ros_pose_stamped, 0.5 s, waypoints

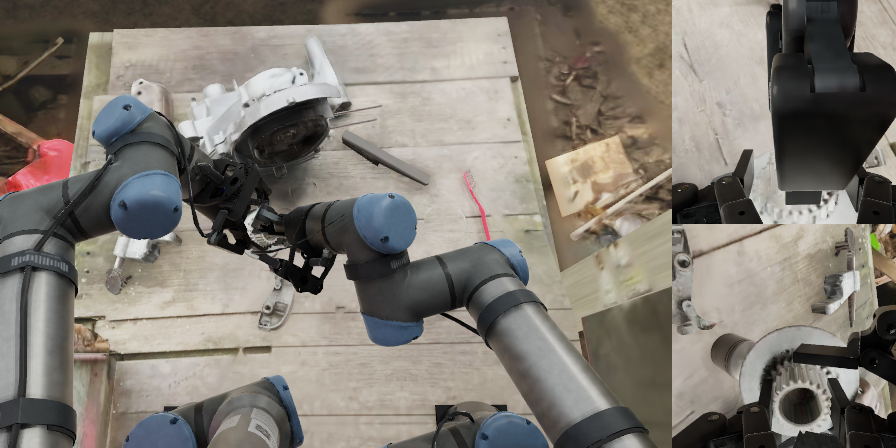R 346 118 205, 22 60 -77, 26 72 64, 38. L 350 121 206, -18 -51 -84, -94 35 0, 61. Camera 72 1 979, 35 0 -94, 0 -100 0
right_pose: {position: {x: 0.3464, y: 0.1181, z: 0.2050}, orientation: {x: 0.161, y: 0.927, z: 0.335, w: 0.058}}
right_gripper: {position: 0.0379}
left_pose: {position: {x: 0.3497, y: 0.1209, z: 0.2060}, orientation: {x: 0.549, y: -0.787, z: 0.161, w: 0.230}}
left_gripper: {position: 0.0607}

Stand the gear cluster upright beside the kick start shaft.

right_pose: {position: {x: 0.3465, y: 0.1182, z: 0.2052}, orientation: {x: 0.161, y: 0.927, z: 0.335, w: 0.058}}
right_gripper: {position: 0.0002}
left_pose: {position: {x: 0.3497, y: 0.1186, z: 0.2041}, orientation: {x: 0.549, y: -0.788, z: 0.162, w: 0.229}}
left_gripper: {position: 0.0564}
